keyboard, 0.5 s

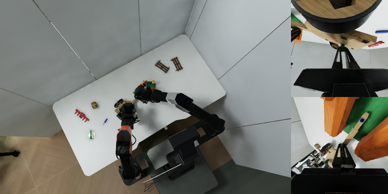R -66 1412 313, -53 84 13, 77 54 -34, 0. L -170 1371 230, -40 76 51, -72 9 -69, 11. Camera 1462, 0 98 22, 100 0 0

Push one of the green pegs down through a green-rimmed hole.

L> r2 w2 x11
